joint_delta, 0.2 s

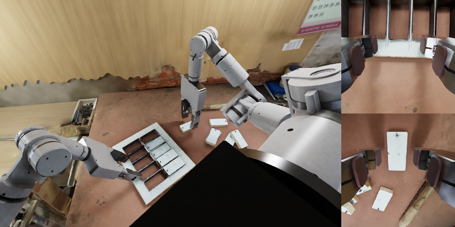R joints 142 -60 70 81 -138 124 -61, 434 -518 56, -1 0 -100, 96 -28 0, 80. L joints -126 -107 153 -86 -35 91 16, 423 -122 39, -2 -42 -91, -100 6 0, 102. Torso joints 331. Base. Head -41 47. Camera 47 -38 774, 51 -45 -73, -66 -75 0

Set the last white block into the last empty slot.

R484500500499497487498499 B500500500 E501500
